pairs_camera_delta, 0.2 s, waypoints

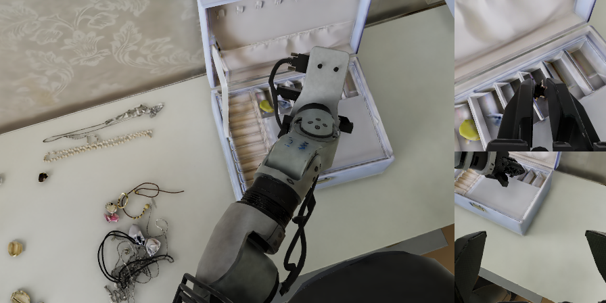R 313 12 592, -57 -38 72, 74 -62 26, 82. L 130 -93 769, 18 -50 85, 97 23 -7, 11. Camera 769, 0 -31 -95

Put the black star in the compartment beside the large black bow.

R: position x=+0 y=+0 z=+0 | L: position x=+1 y=-1 z=-2 rotation rx=+0.3 ry=+0.4 rz=+0.9 grip=-11
